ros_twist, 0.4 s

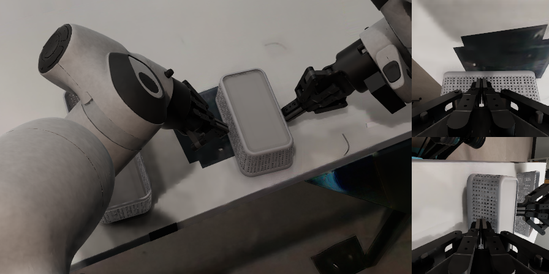R 661 -266 43, 1 80 -60, 2 60 80, 1. L 661 -135 48, -3 -64 -77, 100 -4 -1, 1. Camera 144 43 859, 52 -16 -84, -29 -96 0

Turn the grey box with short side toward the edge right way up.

right_twist: {linear: {x: 0.001, y: 0.008, z: 0.000}, angular: {x: 0.00, y: 0.00, z: 0.00}}
right_gripper: {position: 0.000}
left_twist: {linear: {x: 0.000, y: -0.010, z: 0.001}, angular: {x: 0.00, y: 0.00, z: -0.01}}
left_gripper: {position: 0.000}
